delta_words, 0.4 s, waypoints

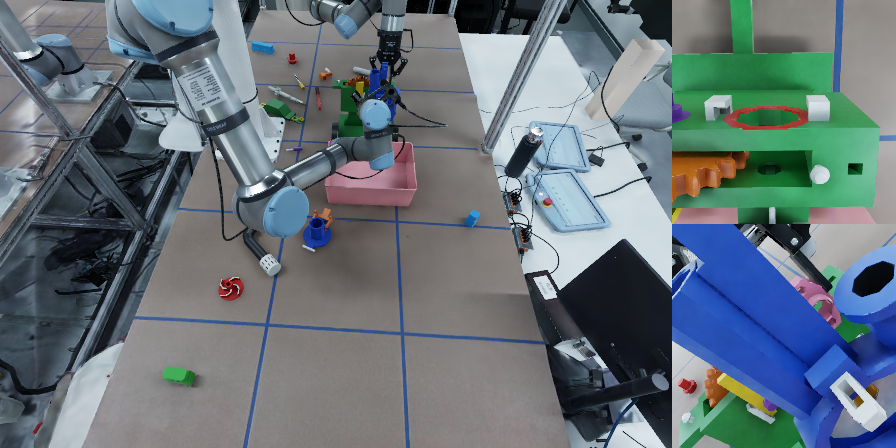R 97 768 1040, -4 54 84, 67 64 -37, 65. L 180 740 1144, -3 97 -26, 100 1 -8, 27. Camera 1012, 0 82 57, 100 0 0

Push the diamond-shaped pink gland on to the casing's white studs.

R right 0 close 1 L left 1 down 23 away 1 tipaway 0 close 27
